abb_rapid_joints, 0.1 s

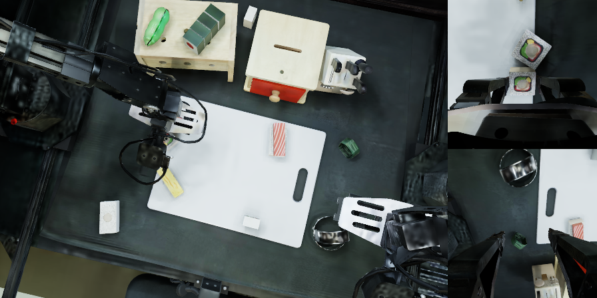R joints 22 -17 29 -1 78 -64, -93 -224 184, 1 0 -100, 5 100 0, 52. L joints 4 7 35 0 47 96, 27 153 25, -1 1 -100, 5 100 1, 36. Camera -106 13 721, 13 3 -99, 21 -98 0
T_ROB_R: MoveAbsJ [22.0,-17.1,28.7,-0.5,77.7,-64.5], vmax, fine, tool0;
T_ROB_R: g_MoveTo 51.5;
T_ROB_L: MoveAbsJ [3.6,6.7,35.5,0.3,46.9,95.7], vmax, fine, tool0;
T_ROB_L: g_MoveTo 35.8;

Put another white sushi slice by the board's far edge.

T_ROB_R: g_MoveTo 51.9;
T_ROB_L: MoveAbsJ [4.1,6.4,35.2,0.3,47.5,96.2], vmax, fine, tool0;
T_ROB_L: g_MoveTo 26.0;
